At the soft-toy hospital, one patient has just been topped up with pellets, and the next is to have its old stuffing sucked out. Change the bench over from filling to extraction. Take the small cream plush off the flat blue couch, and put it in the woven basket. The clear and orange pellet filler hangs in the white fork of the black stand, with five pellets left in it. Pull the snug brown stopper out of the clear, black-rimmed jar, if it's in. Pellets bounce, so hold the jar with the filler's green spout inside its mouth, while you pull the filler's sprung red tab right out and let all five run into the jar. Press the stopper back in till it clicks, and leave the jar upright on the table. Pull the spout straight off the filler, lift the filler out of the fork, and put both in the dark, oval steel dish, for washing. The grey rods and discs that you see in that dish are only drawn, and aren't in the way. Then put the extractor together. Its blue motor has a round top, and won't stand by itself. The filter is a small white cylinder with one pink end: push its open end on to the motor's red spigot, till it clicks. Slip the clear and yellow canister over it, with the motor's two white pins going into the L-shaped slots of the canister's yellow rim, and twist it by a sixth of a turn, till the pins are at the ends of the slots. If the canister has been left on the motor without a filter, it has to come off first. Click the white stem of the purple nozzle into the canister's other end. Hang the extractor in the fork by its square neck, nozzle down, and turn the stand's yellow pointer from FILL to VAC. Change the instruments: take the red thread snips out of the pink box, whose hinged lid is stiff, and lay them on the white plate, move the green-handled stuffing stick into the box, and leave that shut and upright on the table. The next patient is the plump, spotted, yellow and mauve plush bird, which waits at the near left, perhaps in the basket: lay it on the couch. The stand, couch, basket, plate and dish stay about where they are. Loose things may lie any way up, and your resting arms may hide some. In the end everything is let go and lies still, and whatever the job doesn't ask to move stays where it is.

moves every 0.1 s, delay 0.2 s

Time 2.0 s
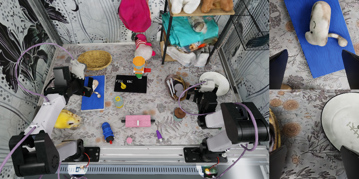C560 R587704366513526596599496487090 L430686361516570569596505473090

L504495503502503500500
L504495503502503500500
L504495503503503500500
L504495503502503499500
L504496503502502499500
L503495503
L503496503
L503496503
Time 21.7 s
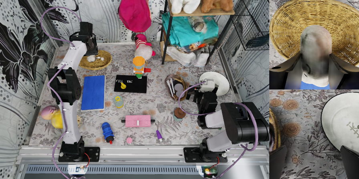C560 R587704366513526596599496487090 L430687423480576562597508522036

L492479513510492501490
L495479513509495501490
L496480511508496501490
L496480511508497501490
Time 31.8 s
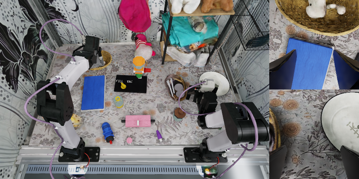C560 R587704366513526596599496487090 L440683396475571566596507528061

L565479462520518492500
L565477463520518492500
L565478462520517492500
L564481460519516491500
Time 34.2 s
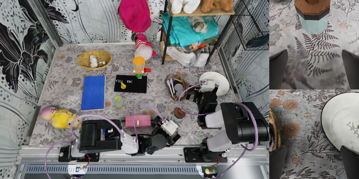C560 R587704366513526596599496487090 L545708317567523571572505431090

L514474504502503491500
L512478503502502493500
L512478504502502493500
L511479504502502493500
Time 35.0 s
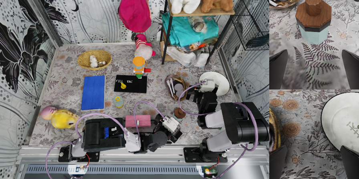C560 R587704366513526596599496487090 L547706318568520571572502431090

L510481504502502494500
L511481504502502494500
L510481504501502495500
L510482504501502495500
L510482504501502495500
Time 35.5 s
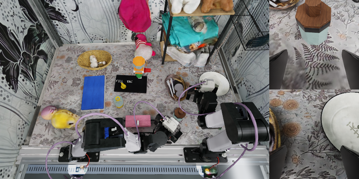C560 R587704366513526596599496487090 L547706318568519571572502430090

L510482504501501495500
L510482504501501495500
L510482504502501495500
L510482504502501495500
L500500500500500500500
hold
hold
L500499502
L500498502
L500498502
L500498502
L500498502
L501498501
L501498500
L501498500
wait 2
L501498500
L503491501501501498500
L506485502501501496500
L508481502501502495500
L510477503501502493500
L509477503501502493500
L509477503501502493500
L509477503502501494500
L509478503502501494500
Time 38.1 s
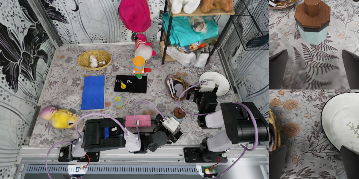C560 R587704366513526596599496487090 L548706318569519570571502430090

L508478503502501494500
L509477503501501494500
L508478503501501494500
L508478503501501494500
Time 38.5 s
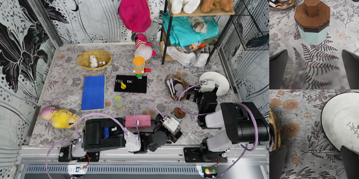C560 R587704366513526596599496487090 L548706318569519570571502430090

L508478503501501494500
L509478503501501494500
L508478503501501494500
L508478503501501494500
L508479502501501494500
L508479502501501494500
L508479502501501494500
L508479502501501494500
L508479502501501494500
L507480502501501494500
L505485501501501496500
L502494500
hold
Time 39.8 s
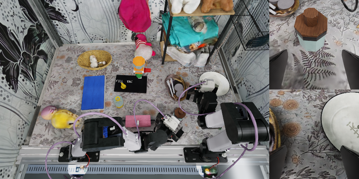C560 R587704366513526596599496487090 L549701319570516570571499429090

L500503500
L500502500
L499502500
L499502500
L499502500
L499503500
L499502500
L499502500
L499503500
R506497502496501501500 L503504502500490500500
R512493503492503501500 L506505504499479501500
R518488506487504502500 L509507505499469501500
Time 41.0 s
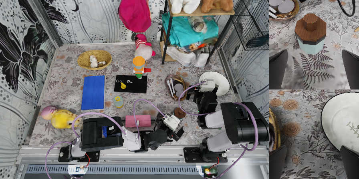C560 R587704366513526596599496487090 L550699319570514570571499429090

R521486508484504502500 L505521504497463504500
R523492506478504503500 L496537502496464509500
R524501501473504504500 L487543504497465512500
R525504498470504505500 L482541505498470513500
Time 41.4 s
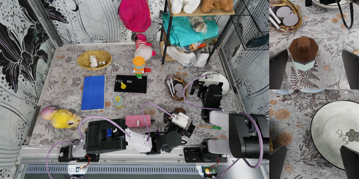C560 R594696371519532593598496481090 L559692321549510586587490452090

R526500496469505505500 L482536504499474512500
R516504493476503504500 L481534500500482512500
R506511489481500503500 L481532498501488511500
R498519485486498502500 L482538506501493512490
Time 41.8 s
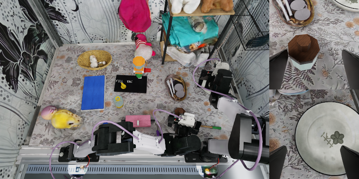C560 R604691375524551583597495475090 L560694324527514595596489474090

R497515488491498502500 L488542517501496511490
R499506495495499501500 L492543520501497510492
R500502498 L494540522501497509500
L495535521501498508500
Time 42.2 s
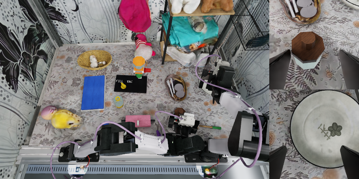C560 R603695371522560577597495476090 L558699326523514596597492478080

L498531516501499507500
L499526509501500506500
L499524503500500506500
R501498502 L497522500500500506500
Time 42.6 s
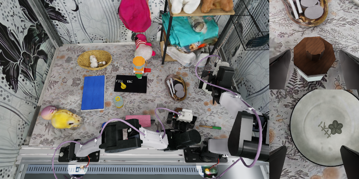C560 R603696370522561576597495477090 L557703332521514597598494480080

R501497502 L497522499500500506500
R500498502 L496523499500500507500
R500498501 L495523499500500507500
R500498501 L495524499499500507500
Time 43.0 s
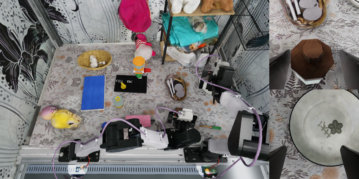C560 R603696370521562576597495477090 L558702333521513597598493479080

R500498501 L494524499499500507500
R500498502 L494525499499500508500
R500498502 L494525499499499508500
R500498502 L493525499499499508500
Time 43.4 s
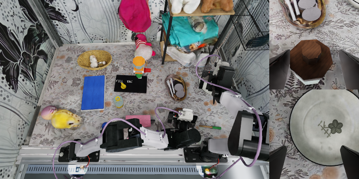C560 R603696370521562576597495477090 L559702333522513597597493479080

R500498501 L493524499500499508500
L493525499500499508500
L493525500500499508500
L493525499499499508500
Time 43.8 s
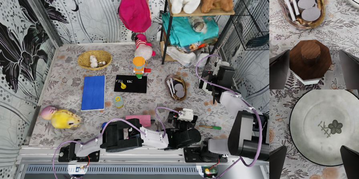C560 R603696370521562576597495477090 L559702333522513597597493479080

R500500500 L500500500500500500500
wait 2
L499502500
L498503500
L498503500
L498503500
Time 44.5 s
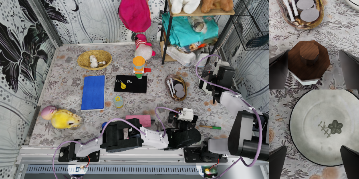C560 R603696370521562576597495477090 L559702332523513597597491478080

L498503500
L498503500
L498503500
L498503500
L498503500
L498503500
L498502500
R500502498
R500502498 L496507497500499503500
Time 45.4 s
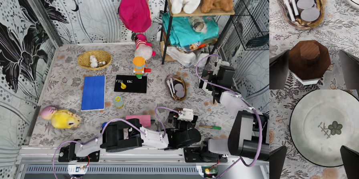C560 R603695371521561576597495477090 L559702332522513597597492478080

R500502498 L493512495500499505500
R499502498 L493513494500499505500
R499502498 L492515493500499506500
R499502498 L491516492500499506500
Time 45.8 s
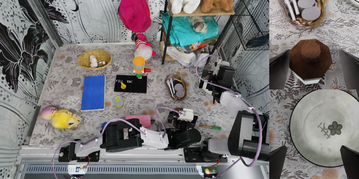C560 R603695371521561576597495477090 L559703332522514597597494478080

R499502498 L491517492500498506500
R499502498 L492517496500498504500
R499502498 L494517499500498503500
R499502498 L496517501
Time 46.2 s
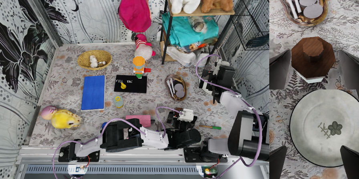C560 R603696371521561576597495477090 L558704332521515597598498479080

L496518503
L497518500
L497518500
L497517500
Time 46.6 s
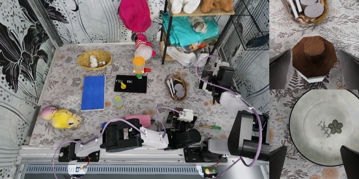C560 R603696370521562576597495477090 L557704332521515597598498479080

L497517500
L497517500
L497517500
L497517500
L497515500
L497510500
L498503500
hold
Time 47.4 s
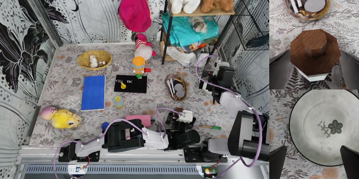C560 R603696370521561576597495477090 L557709332521516597598501479080

hold
hold
hold
hold
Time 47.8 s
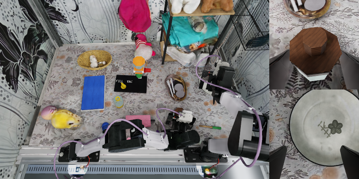C560 R603696370521561576597495477090 L557709332521516597598500479080

hold
L499500500500500500460
L499500500500500500460
L499500500500500500460
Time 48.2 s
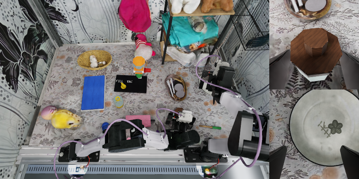C560 R603696370521561576597495477090 L557709333520515597598500480075

L499500500500500501460
L499500500500500500460
L499500499500500500460
L499500500
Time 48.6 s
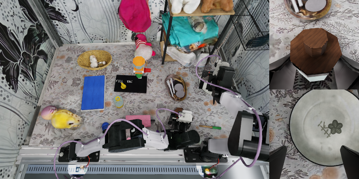C560 R603696370521561576597495477090 L557708333520515597598500480056

L499500500
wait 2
R487496491493497506500 L499483499500500501490
R474493482486495512500 L498465499
R459488472479492519491 L478456494502502513490
R448481469476490524491 L458447488503504524490
R435482460471488529487 L437445481504507535490
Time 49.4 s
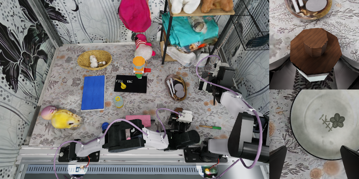C560 R601696367518567572598497478089 L556708333520516597598502480056

R427486449465486533493 L425451477505508542490
R422488440460486536488 L421462474506510548490
R419489435457485537493 L418473473506510552490
R417488432454485538489 L426480477506509548490
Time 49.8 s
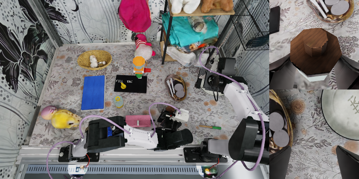C560 R586688360494581558598516487075 L539694329519519596592529476056

R416484430454485539493 L435482482506507543490
R417477431454485539495 L456485489505504530490
R418472432455486539500 L472490494504502520490
R421467435456487539500 L484493498503500512490
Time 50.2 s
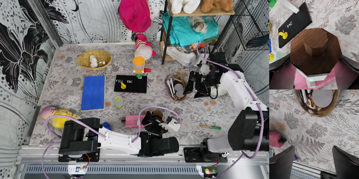C560 R564685346461589522590542491063 L520689322520523595570564469056

R423464438457488538500 L488495498503500508490
R434463448462491534500 L490494498503500505490
R444464457466493530500 L492493498503500504490
R463471470474497521500 L492493498503500503490
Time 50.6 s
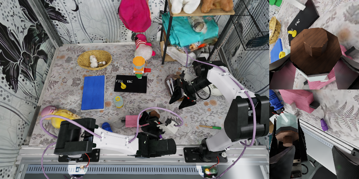C560 R543681330434574485575564486063 L516688322519524595563571469056

R478478481480500514500 L492493498503500503490
R489483487484502508500 L492493498502500503490
R493487489486502506500 L493493498502500502490
R494489490487501504500 L493493498502500502490
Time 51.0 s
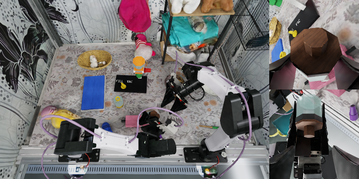C560 R533676323424558471564574480063 L516688322519525595562572469056

R495490490487501504500 L493492498502500502490
R495491490487501503500 L493493498502500502490
R495491490487501503500 L493493498502500502490
R495491490488501503500 L493493498502500502490
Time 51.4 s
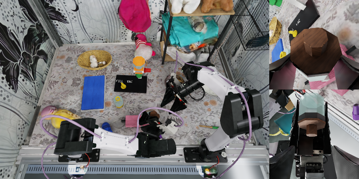C560 R532675323423557470563574479063 L516688322519525595562572469056

R495491490488501503500 L493493498502500502490
R495491490488501503500 L493493498502500502490
R495491490488501504500 L493493498502500502490
R496491490488501504500 L495493499
R496492491489501503500 L497495500
R497493492490500502500 L498498500
R497494492491500502500
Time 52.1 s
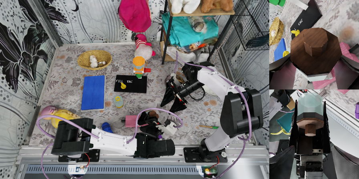C560 R532674323422555469562575477063 L515687321519524595561573470056

R497494493491500502500
R497494493492500502500
R497494493492500502500
R497494493492500502500
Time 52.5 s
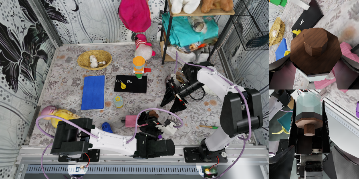C560 R532674322422555469562574476063 L514686321518523596561574470056

R497494493492500502500
R497494493492500502500
R497495494493500502500
R498496496495500502500
R499497498
R500498499
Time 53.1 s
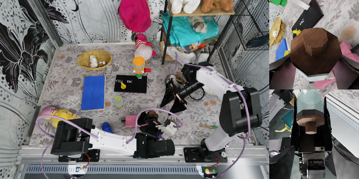C560 R531673321422552466561574471063 L514686321518523596560574470056

hold
hold
hold
hold
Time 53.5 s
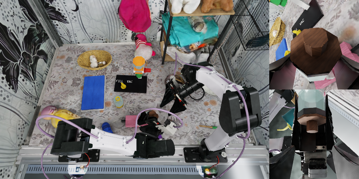C560 R531673321421551465561573470063 L514686321518523596560574470056

R491504495501500500478
R483508491502500499478
R482509490502500499484
R481506493504501500500
R484503499506502501500
